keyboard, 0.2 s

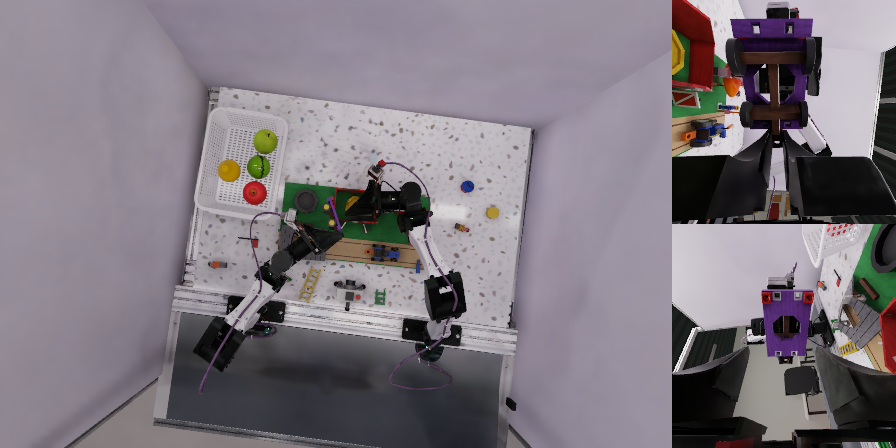R 35 1218 78, -100 5 -2, 6 99 -9, 86. L -3 1220 15, 79 5 61, -2 -99 12, 14. Camera 1429, -1 100 4, 100 1 0

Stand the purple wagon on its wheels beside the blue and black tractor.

L> f1 x14
